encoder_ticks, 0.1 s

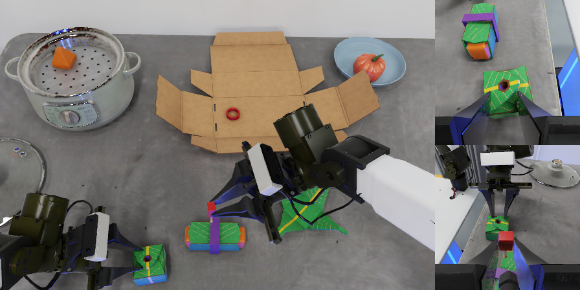R joints 31 89 66 -34 -53 -52, 239 1 173, -17 85 -50, 98 19 0, 16. L joints -10 68 27 -27 44 71, 195 145 54, 13 -74 -66, -99 -6 -12, 27. Camera 1 9 689, 57 -1 -82, -1 -100 1
2396,3057,2795,1663,1445,1455,16,1937,2819,2356,1745,2552,2856,27

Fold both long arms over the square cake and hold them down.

2473,3057,2759,1799,1499,1577,0,1941,2830,2360,1725,2550,2861,26
